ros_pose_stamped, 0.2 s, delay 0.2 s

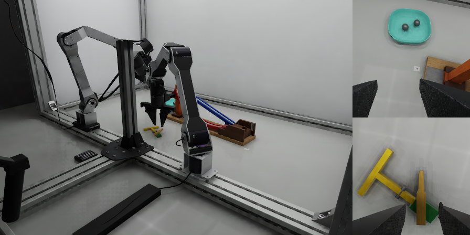R 200 54 52, 3 0 -100, 22 -98 1, 35. L 346 243 182, 61 8 -79, 17 -99 3, 47. Camera -594 -693 500, 72 59 -36, 63 -78 0
right_pose: {position: {x: 0.2004, y: 0.0537, z: 0.0519}, orientation: {x: 0.994, y: 0.112, z: 0.014, w: 0.003}}
right_gripper: {position: 0.0352}
left_pose: {position: {x: 0.3455, y: 0.2432, z: 0.1816}, orientation: {x: -0.941, y: -0.085, z: -0.326, w: 0.013}}
left_gripper: {position: 0.0466}

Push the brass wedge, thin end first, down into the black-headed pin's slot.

right_pose: {position: {x: 0.2049, y: 0.0531, z: 0.0327}, orientation: {x: 0.994, y: 0.112, z: -0.002, w: 0.003}}
right_gripper: {position: 0.0340}
left_pose: {position: {x: 0.3455, y: 0.2432, z: 0.1815}, orientation: {x: -0.941, y: -0.085, z: -0.327, w: 0.013}}
